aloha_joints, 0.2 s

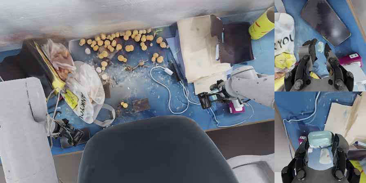R joints 65 -32 -98 -118 -50 -34 21, 274 -393 111, 0 1 -100, 99 13 0, 61. L joints 151 90 -69 -116 48 19 21, 226 330 60, -12 -13 -98, -76 65 0, 17. Camera 184 -1 1009, 18 -3 -98, -16 -99 0
[2.627, 1.574, -1.203, -2.021, 0.832, 0.327, 0.373, 0.14, 1.128, -0.555, -1.709, -2.054, -0.881, -0.593, 0.369, 0.50]

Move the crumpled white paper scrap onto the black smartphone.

[2.640, 1.513, -1.174, -2.089, 0.801, 0.386, 0.333, 0.10, 1.129, -0.584, -1.649, -2.073, -0.774, -0.621, 0.388, 0.47]
